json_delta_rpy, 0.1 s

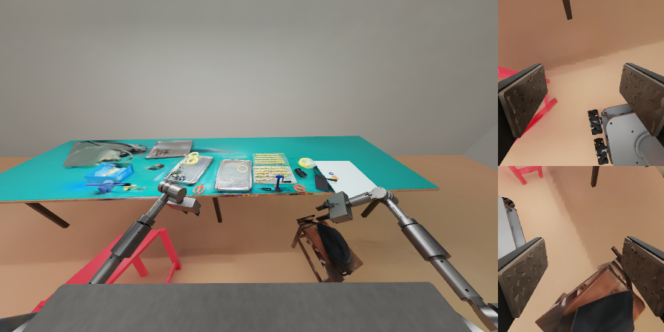R 540 -399 69, 22 53 -82, 93 -37 1, 60. L 553 319 68, 26 -5 -96, -20 -98 0, 60. Base. Camera 80 -1 760, 79 0 -61, 0 -100 0

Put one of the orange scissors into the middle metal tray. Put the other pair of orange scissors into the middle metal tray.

{"base": {"forward": 5.2, "left": 0.7, "turn_left": 0.0}}
